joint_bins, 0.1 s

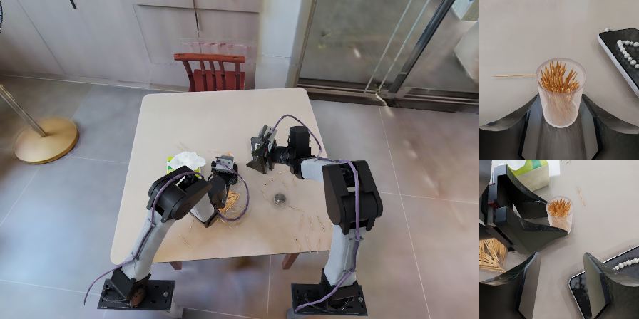R joints 11 116 65 21 -57 -24, 438 -55 91, 30 92 -27, 95 -32 -4, 50. L joints -38 138 52 87 -29 1, 459 32 27, 99 -15 1, -15 -99 -1, 41. Camera -101 -18 869, 57 1 -82, 2 -100 1

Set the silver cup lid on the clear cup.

122 112 120 100 132 109 192 128 128 128 128 128 128 96
